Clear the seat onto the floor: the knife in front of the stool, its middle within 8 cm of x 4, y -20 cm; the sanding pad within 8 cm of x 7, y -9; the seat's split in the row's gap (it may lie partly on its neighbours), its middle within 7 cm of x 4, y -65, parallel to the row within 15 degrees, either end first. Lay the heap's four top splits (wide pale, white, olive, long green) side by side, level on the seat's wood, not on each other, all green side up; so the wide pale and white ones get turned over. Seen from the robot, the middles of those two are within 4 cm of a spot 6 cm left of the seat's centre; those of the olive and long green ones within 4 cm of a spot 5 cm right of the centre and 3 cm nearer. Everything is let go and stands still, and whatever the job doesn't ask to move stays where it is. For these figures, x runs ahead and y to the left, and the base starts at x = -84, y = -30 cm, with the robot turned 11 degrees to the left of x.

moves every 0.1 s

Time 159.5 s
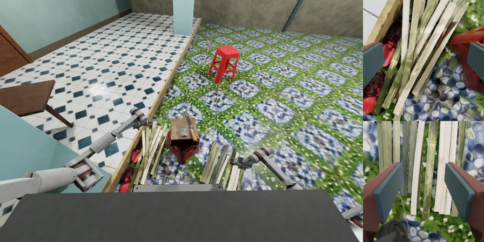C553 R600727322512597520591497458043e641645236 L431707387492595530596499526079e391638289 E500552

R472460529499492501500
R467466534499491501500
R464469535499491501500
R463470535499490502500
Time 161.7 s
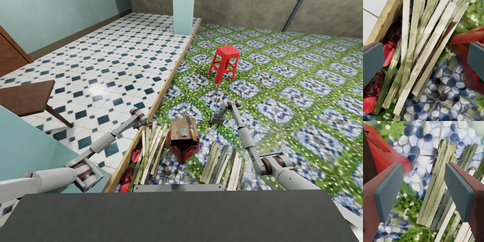C553 R566710394504598522599499487043e588638292 L431707387492595530596499526079e391638289 E500552

R438506516494485501500e449471529
R434505507494483501500e452471524
R434504498494482501500e457472518
R439503493495484501500e464475513
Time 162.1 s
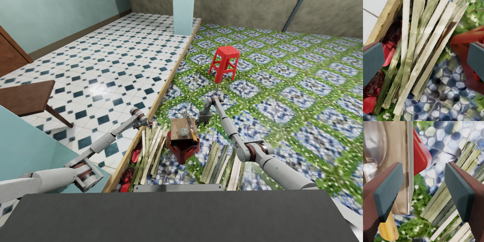C553 R540712396500599514599499512043e569626301 L431707387492595530596499526079e391638289 E500552

R448502490496486500500e471479509
R461500491497489500500e479485506
R476500495498493501500e488491503
R490500498500497501500e495498501
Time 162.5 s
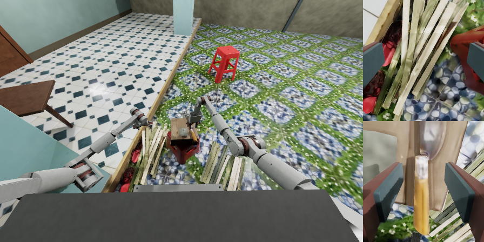C553 R526712392498599510597500526043e561620304 L431707387492595530596499526079e391638289 E500552

R498500499
hold
hold
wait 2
R499504500
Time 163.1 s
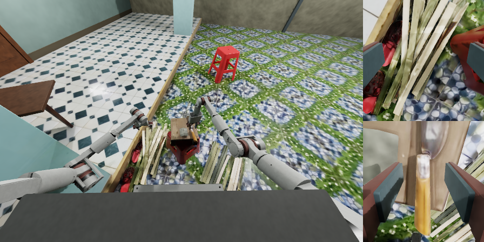C553 R526713392497599510597500526043e561620303 L431707387492595530596499526079e391638289 E500552

R499507500
R499508500
R500507500
R500506500
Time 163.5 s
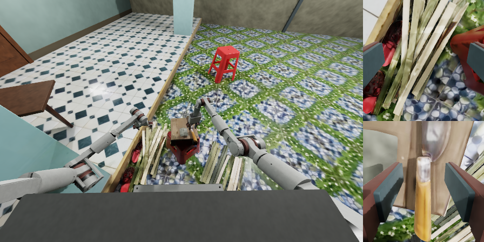C553 R525715393497599511596500526043e561620304 L431707387492595530596499526079e391638289 E500552

R500506500
R500506499499501500500
R500505499
R500504500
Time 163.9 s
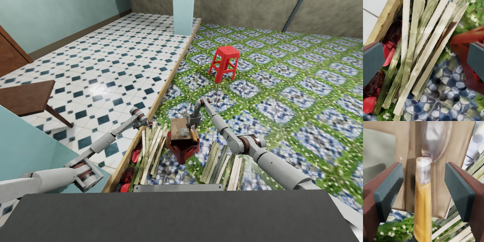C553 R525717392497599510597500526043e561619305 L431707387492595530596499526079e391638289 E500552

R500505500
R500505500
R500505500
R500505500
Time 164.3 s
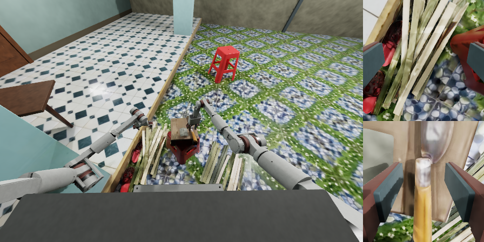C553 R525719393498599510597500526043e561617306 L431707387492595530596499526079e391638289 E500552

R500505499
R500505499
R500505500
R500504500
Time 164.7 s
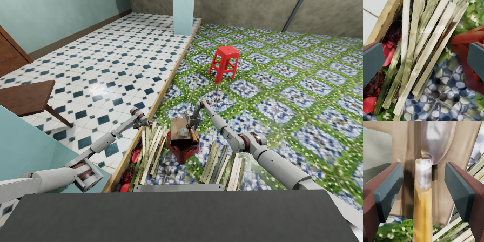C553 R525720393498599510597500526043e561617307 L431707387492595530596499526079e391638289 E500552

R500502500
hold
hold
hold
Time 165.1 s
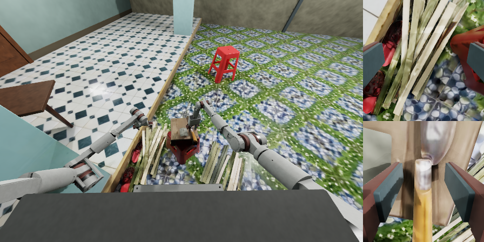C553 R525721393498599510597500526043e561616307 L431707387492595530596499526079e391638289 E500552

R500501499500501500460
R500501500500501500460
R499501500500500500469
R500500501500500500483
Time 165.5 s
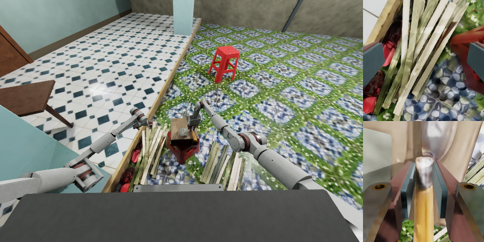C553 R525721393498599510597500525018e561616307 L431707387492595530596499526079e391638289 E500552

R500501499500500500483
R500500500500500500483
hold
hold
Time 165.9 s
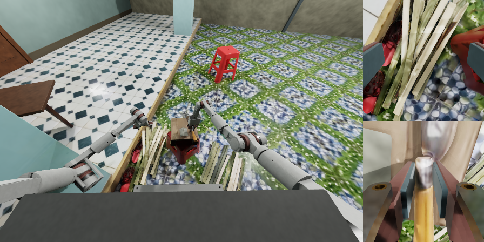C553 R525721393498599510597500525018e561616307 L431707387492595530596499526079e391638289 E500552

hold
hold
R499477495500502500490
R498454491500503500490
R494456477501510500490
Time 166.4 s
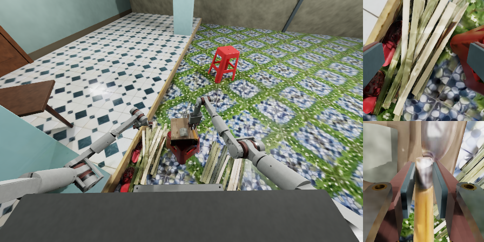C553 R526712390498600509597500523018e560622302 L431707387492595530596499526079e391638289 E500552

R492464463501516500490
R489470454500517501490
R490471453500518501490e495525467
R490470454500518500490e498520472
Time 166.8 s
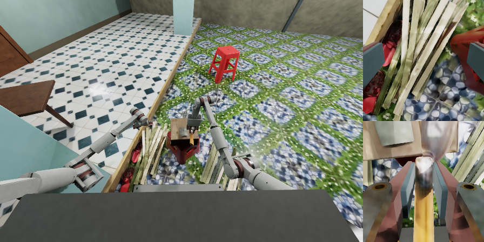C553 R522695369501600509600500492018e555634285 L431707387492595530596499526079e391638289 E500552

R491470455500517499490
R491469455500518500490
R489469454501518501490e495511477
R489469454501518501490e499511482
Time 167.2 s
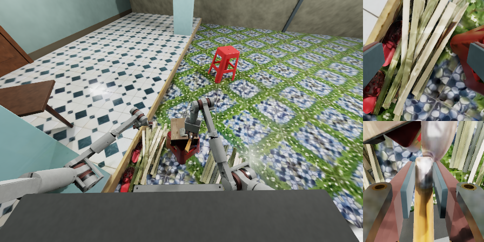C553 R518682350503600508594500465018e551639274 L431707387492595530596499526079e391638289 E500552

R492469455500517500490
R491469455500517500490
R489469454500518500490e491503486
R493482474501510501490e501503496
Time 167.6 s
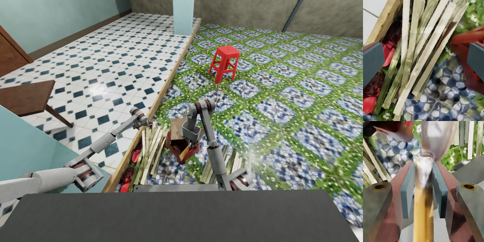C553 R515670332505600506582499442018e548640268 L431707387492595530596499526079e391638289 E500552

R499496496
hold
hold
hold
R498503502e500500502
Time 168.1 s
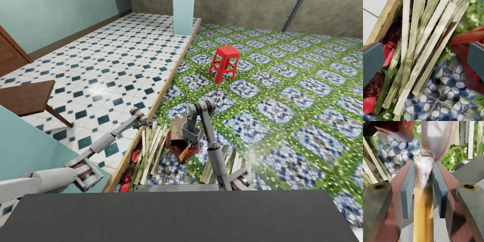C553 R515669331505600507581500442018e549641267 L431707387492595530596499526079e391638289 E500552

R491510504500499499490e501501502
R483522507501498499490e503502501
R474534508e505503500
R469545506501499499490e506504501
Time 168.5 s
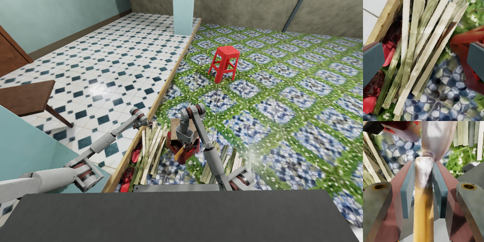C553 R506679334505599509582501443018e550641268 L431707387492595530596499526079e391638289 E500552

R466556503501499500490e507505500
R466567497e509505500
R471577490498502500490e510505501
R478585484497506501490e510505501
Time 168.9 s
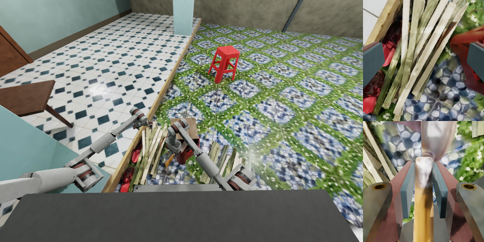C553 R492704333503600509581503442018e553643268 L431707387492595530596499526079e390638289 E500552

R488589480497508501490e511506501
R501591477497510500490e511505502
R513589476496513499490e511505502
R524584478497515499490e510504502
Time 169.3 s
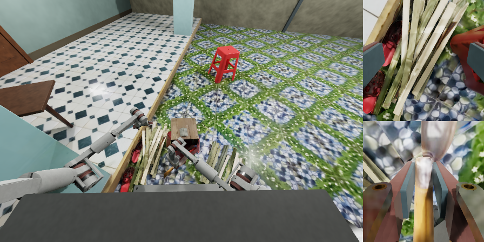C553 R490742324502600504570501429018e557645269 L431707387492595530596499526079e390638289 E500552

R533576482498516498490e511504502
R540567486499515497490e509503502
R541555492501514498490e509503501
R538543495501513498490e508503500
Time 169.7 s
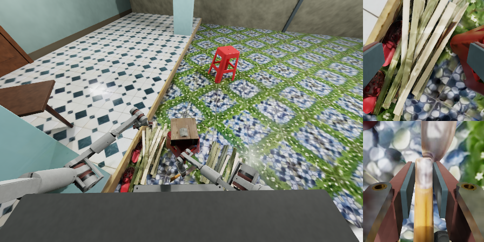C553 R506772318505600503550500413018e561646270 L431707387492595530596499526079e390638289 E500552

R531531496501510498490e504502501
R519518498500505499490e503501501
R508507499e500500501
R502502500
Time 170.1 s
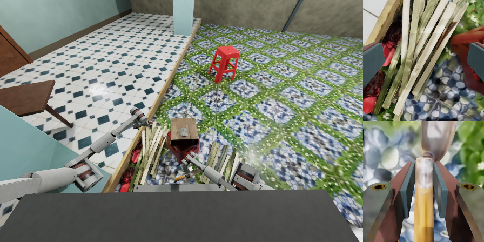C553 R514779318507600503544500410018e563647270 L431707387492595530596499526079e390638289 E500552

hold
hold
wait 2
R499506502
R498511503
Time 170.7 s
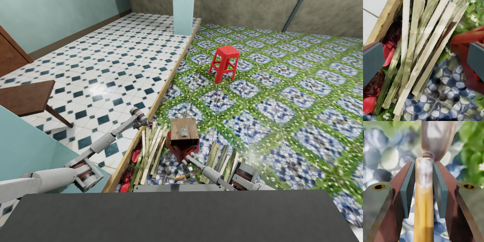C553 R514781318507600503544500410018e560645271 L431707387492595530596499526079e390639289 E500552

R496512504
R496513504
R495511503
R496513504 L500502500
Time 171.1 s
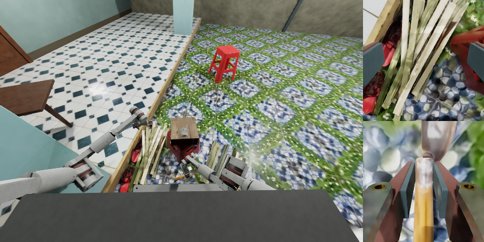C552 R513782321507600503545500411018e549637276 L430703388492595530596499527079e390637290 E500552

R495511504
R496515504
R497515504
R496513504501501499490 L499497500
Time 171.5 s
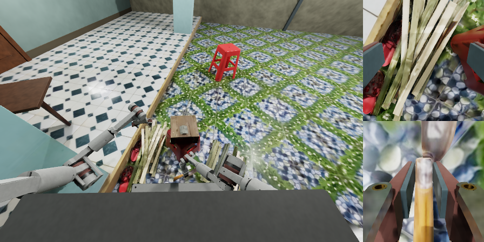C552 R515780323507600503544499410018e550634278 L434696389492595530596499527079e394635292 E500552

R497513504 L500495500
R496514504 L500494500
R496515504 L500494500
R496515505 L500494500
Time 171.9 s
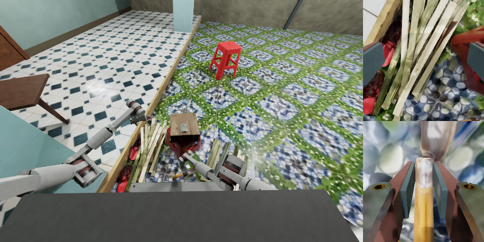C552 R506777322508600503545500411018e544633277 L427688386492595530596499528079e387632290 E500552

R496514504 L500494500
R496513504 L500493500
R496513504e498513504 L500493499
R497512504 L500493499
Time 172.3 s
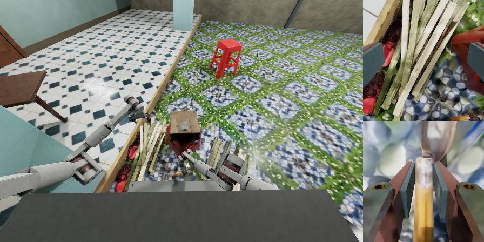C552 R506778327508600504544500410018e544635280 L429684390492595530596499527079e388634297 E500552

R496511503 L500494500
R497510503 L500493500
R497510503 L500494499
R498507503 L500494499
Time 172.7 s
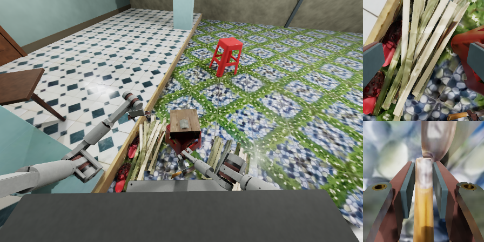C551 R508770331508600504544500410018e547629283 L431673392492595530596499528079e391626300 E500552

R498506502 L500495500
R498506502 L500494500
R498507502 L500496500
R499506502 L500497500
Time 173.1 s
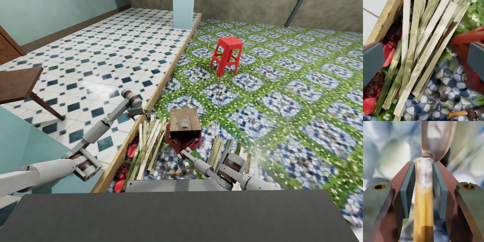C552 R511772328508600504544500410018e550632280 L434673389492595530596500528079e394628298 E500552

R499505502 L499496500
R499506502 L500497500
R498505502e498501502 L500498500
R498505501 L500498500
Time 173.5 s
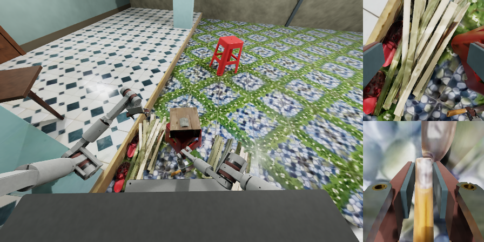C552 R505769329508600504544500410018e545629280 L430667389492595530596500527079e389625299 E500552

R497504499 L500497499
R499505501 L500498500
R499505501 L500498500
R499505502
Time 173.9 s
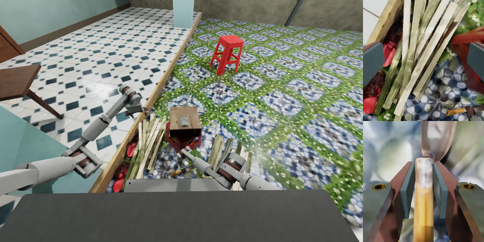C552 R508771327508600503543500409018e546631278 L432667388492595530597500526079e391627300 E500552

R499505501
R499505501 L500498499
R499505501
R499502501
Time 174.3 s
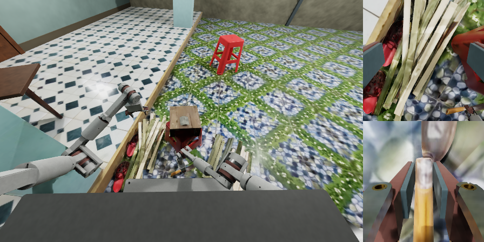C552 R508770328508600504544500410018e547630279 L432665387492595530596500527079e392626300 E500552

hold
hold
hold
hold
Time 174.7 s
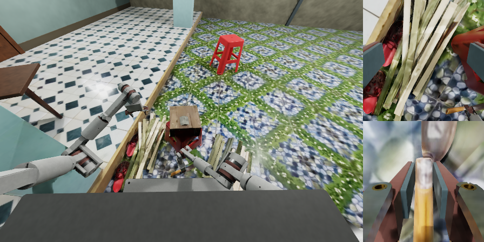C552 R508770328508600504544500410018e547630279 L432664387492595530596500527079e392626300 E500552

hold
hold
hold
R500501500500500500539
R500501500500500500539
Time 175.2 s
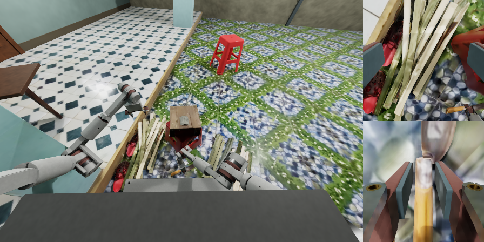C552 R508770328508600504544500410032e547630279 L432664387492595530596500527079e392626300 E500552

R500500500500500500533
R500501500500500500514
hold
hold
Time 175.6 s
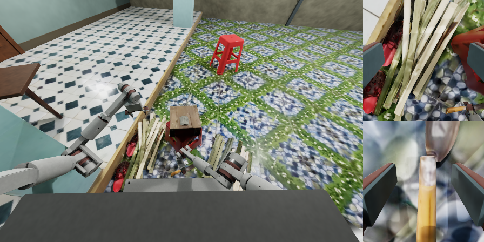C552 R507770329508600504544500410055e549631279 L432664387492595530596500527079e392626300 E500552

hold
hold
R501476500
R502452500501499501500
R511443501506497503500e570545465
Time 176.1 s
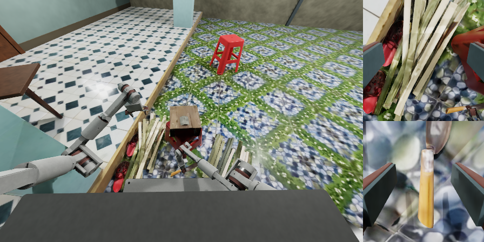C552 R506756329506600505545502411055e562641273 L432664387492595530596500527079e392626300 E500552

R515445501510496504500
R516448500511495505500
R516448501510495505500
R517447502510495505500
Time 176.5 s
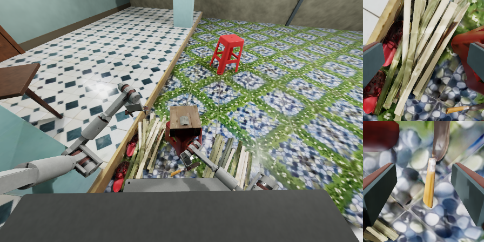C552 R512733329498598520550518416055e584650262 L432664387492595530596500527079e392626300 E500552

R515447502511494505500
R516447502511494505500
R516447502510495505500
R516446503511495505500
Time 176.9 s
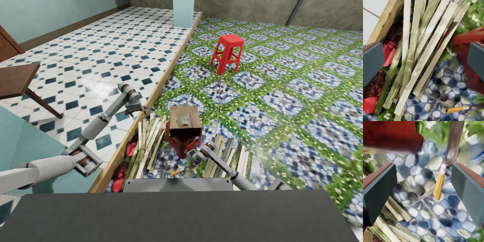C552 R518710330488593535555535424055e600652257 L432664387492595530596500527079e392626300 E500552

R515446504511495505500
R518448507511495505500e538496499
R520448510512494506500e541494500
R523449516513493506500
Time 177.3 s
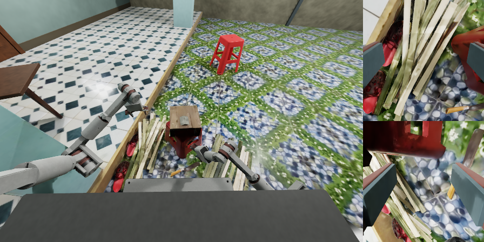C552 R525687334477584548558552437055e616650255 L432664387492595530596500527079e392626300 E500552

R525451519514494506500
R528455522514494506500
R530458524514493506500
R532460528514493506500
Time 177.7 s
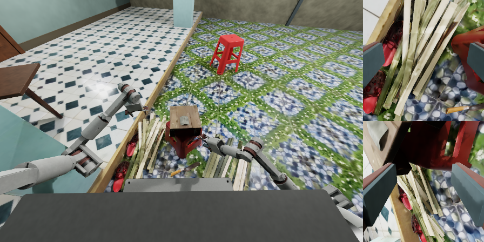C552 R536667344462570561557570456055e636643253 L432664387492595530596500527079e392626300 E500552

R533462530514494506500
R534463532514494506500e545476484
R534464531514494506500e543474484
R535465531514494506500
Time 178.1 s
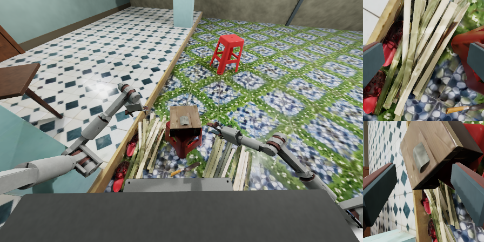C552 R547649356448550569551583479055e655633248 L432664387492595530596500527079e392626300 E500552

R535465531514494506500
R523482519507497503500
R510500505
hold
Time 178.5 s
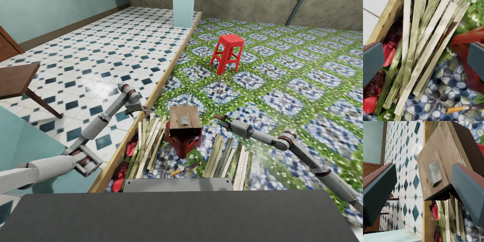C552 R555642363443541571549587489055e665624247 L432664387492595530596500527079e392625300 E500552

hold
hold
L506502502e504499502
L523508505498501499500e514497507
L545513508497502497500e527493512
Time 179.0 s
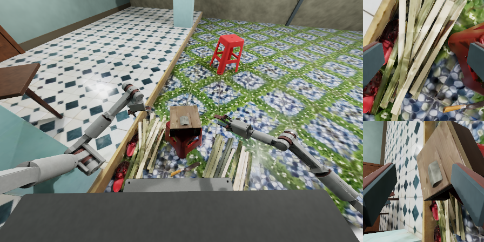C552 R555642363443541572549587489055e665624247 L439666389493596529597499526079e397624302 E500552

L564516509497504497500e539490515
L578518507497505498500e548485517
L587517505497505498500e555479518
L589513502497505499500e558474516
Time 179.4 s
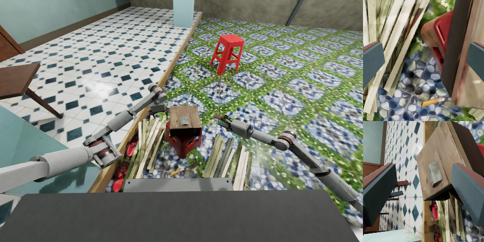C552 R555642363443541572549587489055e665624247 L467673392498597525598496521079e413618308 E500552

L585509499498505500500e559471513
L578504497500504500500e555470508
L566501495501503501500e549471504
L552499495502503502500e542474502
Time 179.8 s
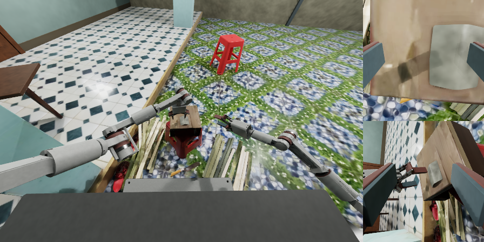C552 R555642363443541572549587489055e665624247 L502676391499597525599497515079e438605313 E500552

L538498497502503501500e531479500
L522498498e519487500
L508499499e508494500
hold
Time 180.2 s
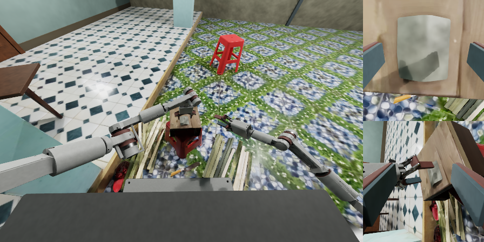C552 R555642363443541572549587489055e665624247 L510675391499597526599498513079e445600313 E500552

hold
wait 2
L499502501500500501495
L499504501500500501495
L500504501500500500495
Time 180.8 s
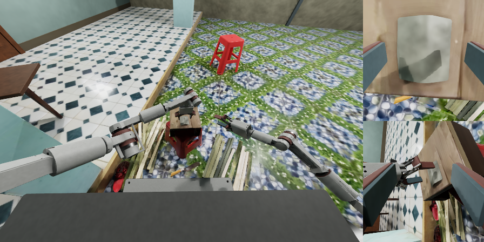C552 R555642363443541572549587489055e665624247 L510676391498597526599498513075e445600313 E500552

L500504501
L499505500
L499505500
L499504501
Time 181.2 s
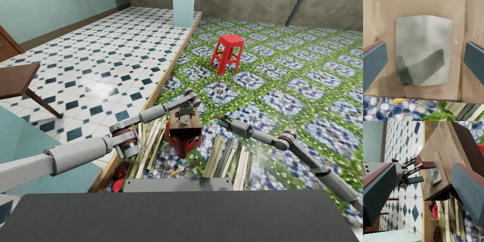C552 R555642363443541572549587489055e665624247 L510677391499597526599498513074e445600313 E500552

L499504501500501500500
L500505501
L499505501
L499505501
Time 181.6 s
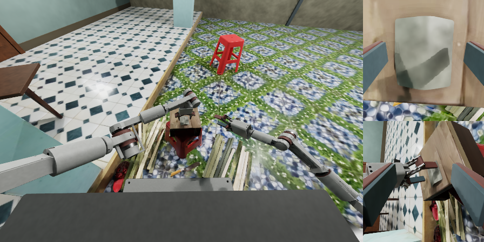C552 R555642363443541572549587489055e665624247 L510679392499597526599498512074e445600313 E500552

L499505501
L499504500500501501500
L500504500
L500505501
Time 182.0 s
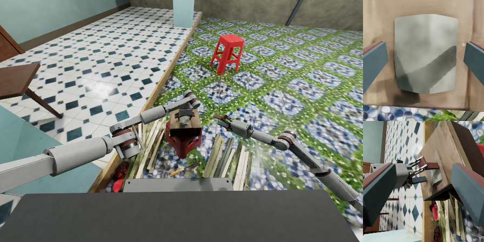C552 R555642363443541572549587489055e665624247 L509681392498597526599498512074e446600313 E500552

L499504501
L499503500
L500503500
L500504500
